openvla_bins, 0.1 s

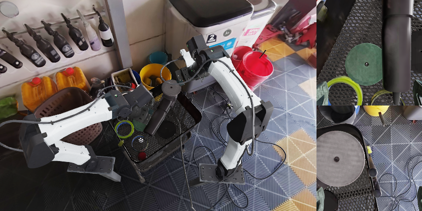R 138 -130 804, -17 14 98, 91 -35 21, 98. L -81 30 781, 17 11 98, 89 41 -20, 86. Camera 861, 2 -48 -88

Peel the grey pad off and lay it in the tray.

119 125 134 127 126 124 255 134 133 133 128 128 129 221
